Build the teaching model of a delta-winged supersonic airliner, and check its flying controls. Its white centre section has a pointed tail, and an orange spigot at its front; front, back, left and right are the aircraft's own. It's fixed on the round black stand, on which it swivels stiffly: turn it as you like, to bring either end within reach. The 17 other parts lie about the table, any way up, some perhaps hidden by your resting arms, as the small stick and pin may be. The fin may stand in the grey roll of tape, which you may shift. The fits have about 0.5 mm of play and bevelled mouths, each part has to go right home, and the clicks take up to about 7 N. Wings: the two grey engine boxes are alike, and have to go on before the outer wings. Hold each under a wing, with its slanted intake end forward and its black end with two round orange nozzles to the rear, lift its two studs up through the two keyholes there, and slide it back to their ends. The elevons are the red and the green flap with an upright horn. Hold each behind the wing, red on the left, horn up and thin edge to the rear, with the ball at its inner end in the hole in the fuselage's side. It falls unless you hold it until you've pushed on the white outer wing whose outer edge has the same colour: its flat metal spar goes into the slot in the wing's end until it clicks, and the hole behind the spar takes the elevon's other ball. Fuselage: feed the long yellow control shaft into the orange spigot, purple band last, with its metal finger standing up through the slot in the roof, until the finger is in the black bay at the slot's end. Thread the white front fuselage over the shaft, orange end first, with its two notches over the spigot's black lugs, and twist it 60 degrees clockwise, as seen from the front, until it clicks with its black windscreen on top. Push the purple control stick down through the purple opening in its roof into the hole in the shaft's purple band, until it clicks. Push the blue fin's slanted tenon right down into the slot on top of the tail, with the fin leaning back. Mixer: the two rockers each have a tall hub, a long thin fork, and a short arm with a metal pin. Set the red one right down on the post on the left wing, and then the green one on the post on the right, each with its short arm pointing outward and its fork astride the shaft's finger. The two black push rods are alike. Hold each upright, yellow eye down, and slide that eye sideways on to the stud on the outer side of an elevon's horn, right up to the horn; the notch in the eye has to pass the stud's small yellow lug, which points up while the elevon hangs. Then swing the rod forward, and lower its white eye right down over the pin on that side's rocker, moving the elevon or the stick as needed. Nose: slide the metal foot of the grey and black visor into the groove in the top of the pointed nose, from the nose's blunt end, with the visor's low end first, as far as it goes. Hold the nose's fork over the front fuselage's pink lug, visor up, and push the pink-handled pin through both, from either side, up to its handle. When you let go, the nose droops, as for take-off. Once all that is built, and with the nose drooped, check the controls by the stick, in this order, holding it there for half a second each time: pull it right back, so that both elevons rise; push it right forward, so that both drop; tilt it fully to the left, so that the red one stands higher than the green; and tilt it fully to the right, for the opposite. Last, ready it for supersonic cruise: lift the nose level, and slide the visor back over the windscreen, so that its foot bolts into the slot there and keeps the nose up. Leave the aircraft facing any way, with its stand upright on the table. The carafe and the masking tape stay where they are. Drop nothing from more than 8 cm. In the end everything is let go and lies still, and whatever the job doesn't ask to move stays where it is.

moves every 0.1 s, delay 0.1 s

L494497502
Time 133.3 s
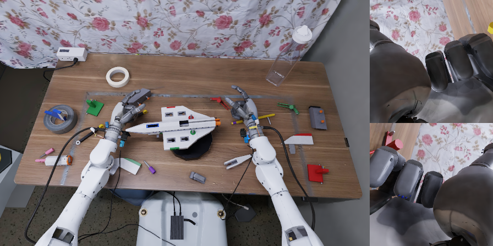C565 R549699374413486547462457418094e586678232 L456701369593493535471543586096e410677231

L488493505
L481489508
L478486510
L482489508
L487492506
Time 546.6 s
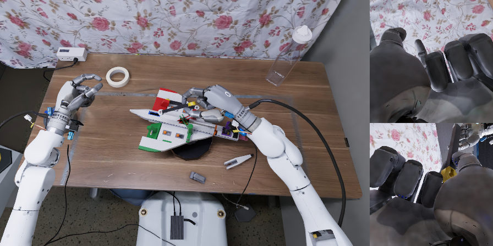C565 R501648333410544503518543412007e599670230 L430650356595498533469525592020e394668213

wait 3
R500498498498501505495 L507500496501501497508
R500496496496501509495 L514499492503503494508
R500495492493502516495 L527499485505506489500
R500493490491503521495 L534499480506508485500
R499492486488503526496 L544500474508509481500
R500491484486503530496 L550500470509510478500
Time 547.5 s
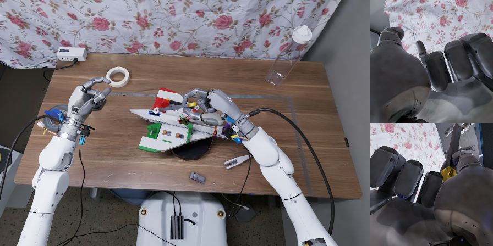C565 R501643330401515504502536407007e593676222 L443648348595475521483519597026e403674211

R500491482484502532496 L555500466509511476500
R499492481483502532496 L556499465508510476500
R499492482485502528496 L555497466507509477500
R499493484486501526496 L553496466507509477500
R500494488489501521496 L547496469505508480500
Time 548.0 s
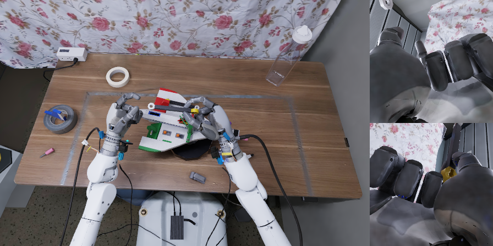C565 R502637322407465510486509401007e579684207 L469645331579438500505506600026e424685208

R500496489491500517496 L542496474503507483500
R500497492493500512496 L532492482502504489500
R500498494495500508496 L526489489501503493500
R500499497498500504496 L516488495500501497500
L511489497
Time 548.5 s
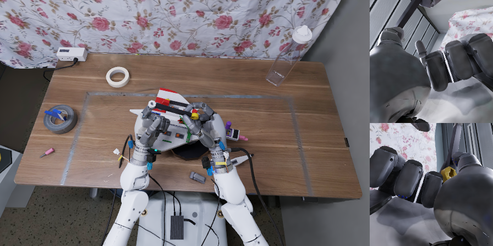C565 R502635319415449515485496401007e572685199 L484641322566426492513501599026e438687206

L504495498
L501499499
hold
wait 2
L505495499501499499500
L511490498503498499500
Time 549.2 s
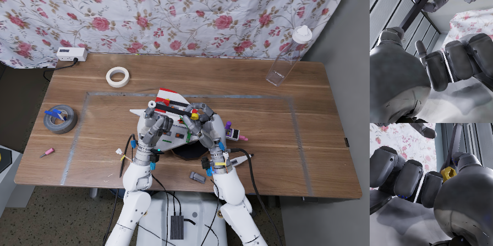C565 R502635319415449515485496401007e572686199 L485639322566426492512500599026e439687206

L515485498503498499500
L515483499
L512484498
L509487498
L504494500501500500472
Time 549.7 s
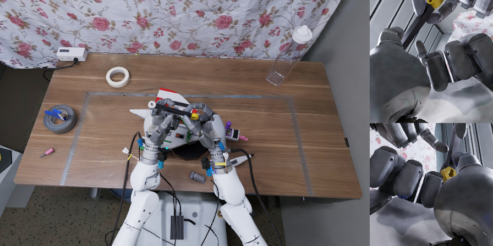C565 R502635319415449515485496401007e572686199 L492633321566425492510498599026e443688207

L502497500501500500472
L501499500500500500495
hold
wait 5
R499500499500500500519
R499500499500500500519
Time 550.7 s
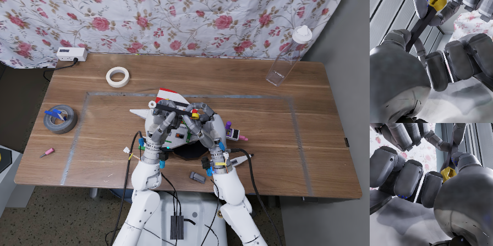C565 R502635319415449515485496401013e572686199 L492632321566425491510498599007e443688207

R499501500500500500513
hold
hold
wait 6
R508504499 L496506500501499504496
R515509497 L493511501502499508496
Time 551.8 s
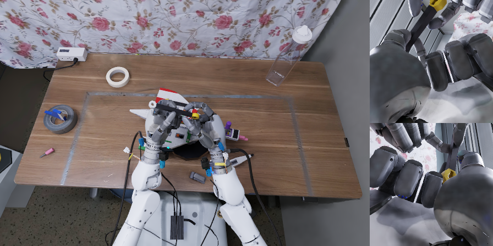C565 R503635319416448515485496401020e573685198 L492632321567426491510497599007e441687207

R521518497499499499500 L486522502502498516496
R524523497 L483528503502497521496
R508530509494495495500 L476536503502497527496
R491536521490490493500 L474542502502498531496
R479523536487485491500 L470544503502499534496
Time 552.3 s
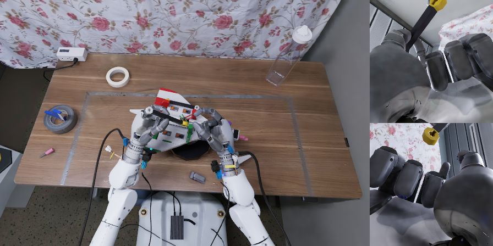C565 R508647321413452512493489401020e579683201 L484646321590458490509495599007e425684207

R476508548484483490500 L470543503502500534496
R480499544485481486500 L470541503502501533496
R486498538486479483500 L471540503501502533496
R495499527485480481500 L473536503500502529496
R502498519485483480500 L475531504500502526496
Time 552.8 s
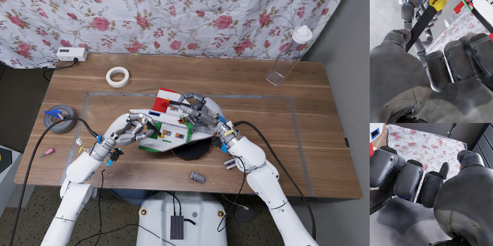C565 R498654339404473492520455413020e592675225 L472666322598513486514498599007e404676209

R508496509484485481500 L483529507500502519496
R511495505482486482500 L488525510500501513496
R505493501485490486500 L496517511500500506496
R497491498489493489500 L500511510
R482494493494496494500 L501506506
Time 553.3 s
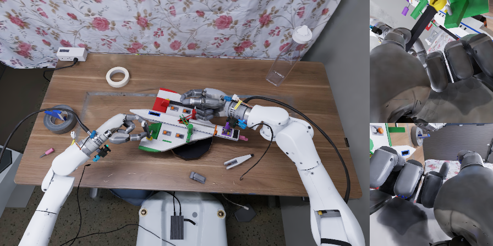C565 R499653340403493475522426436020e601661246 L468677326593533485516501599007e397671213

R474495493 L500502503
R475496491
R482499492
R492499497
R497500497
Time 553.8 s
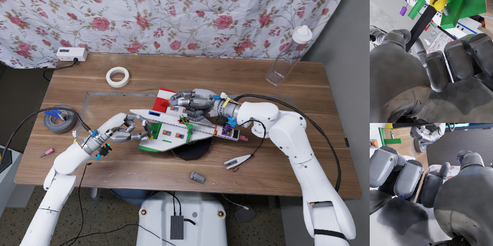C565 R491652338403495474521425437020e597660252 L468678326593533485516501599007e398672215

hold
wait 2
L500501502
L500501504
L500500505
L501500505
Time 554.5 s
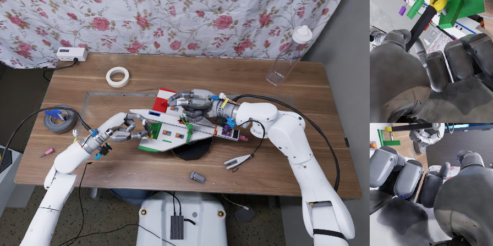C565 R491652337404495474521425437020e597660252 L468678327593533485516501599007e398672216

L501500504
L501500504
L501500505
L501500506
L502500507
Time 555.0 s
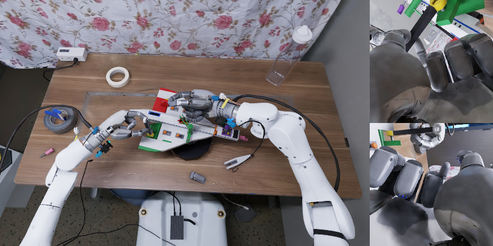C565 R491652337404495474521425437020e597660252 L468678330593533484516501599007e399672218

L502500508
L501500505
L500500504
L501500504
L501500503
